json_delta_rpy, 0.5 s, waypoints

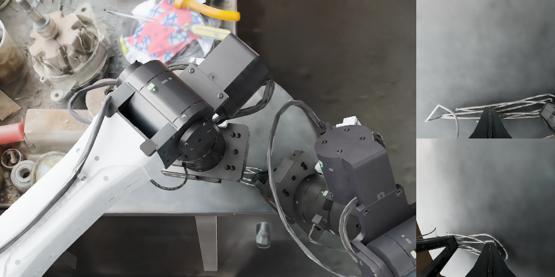R 204 -59 213, 46 58 -67, -35 -57 -74, 0. L 223 0 221, 12 -19 -98, -19 -97 17, 0. Camera -12 -4 897, 37 2 -93, 1 -100 -2

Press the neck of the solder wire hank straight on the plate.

{"right": {"position": {"x": -3.1, "y": -9.2, "z": -28.3}, "rotation": {"roll": -4.0, "pitch": 4.2, "yaw": -1.1}}, "left": {"position": {"x": -3.2, "y": 9.0, "z": -21.5}, "rotation": {"roll": 1.9, "pitch": 1.7, "yaw": -0.5}}}
